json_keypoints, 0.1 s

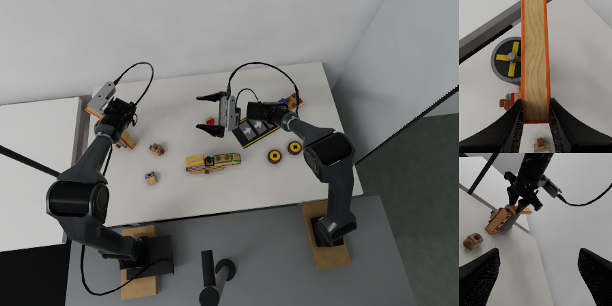R 381 59 205, 27 96 -7, 71 -15 69, 88. L 396 342 148, 33 38 -86, 80 -60 4, 31. Camera -46 -5 908, 37 -2 -93, -9 -100 -2
{"right": {"points": [348.7, -56.8, 212.6, 342.6, 66.6, 167.3, 418.6, 50.7, 242.0]}, "left": {"points": [357.0, 295.5, 251.9, 416.4, 326.5, 149.2, 375.6, 356.9, 147.4]}}

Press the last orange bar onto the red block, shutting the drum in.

{"right": {"points": [348.5, -56.8, 212.6, 342.5, 66.5, 167.3, 418.5, 50.6, 242.0]}, "left": {"points": [356.7, 296.6, 255.9, 405.7, 336.9, 153.5, 389.7, 348.9, 152.6]}}
